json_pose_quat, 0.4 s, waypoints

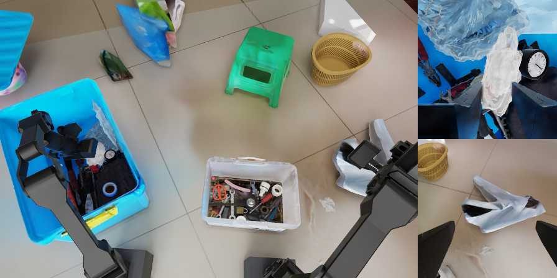R 261 -469 439, 55 -52 -65, -69 -73 0, 86. L 372 420 151, 12 -36 -93, -3 -93 36, 26. Camera -29 -34 1071, 48 2 -88, 6 -100 1
{"right": {"position": [0.261, -0.469, 0.439], "rotation": [0.154, 0.845, -0.336, 0.386], "gripper": 0.086}, "left": {"position": [0.372, 0.420, 0.151], "rotation": [0.184, 0.981, -0.002, 0.060], "gripper": 0.026}}

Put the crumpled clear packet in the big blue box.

{"left": {"position": [0.370, 0.414, 0.133], "rotation": [0.189, 0.981, -0.008, 0.048], "gripper": 0.062}}
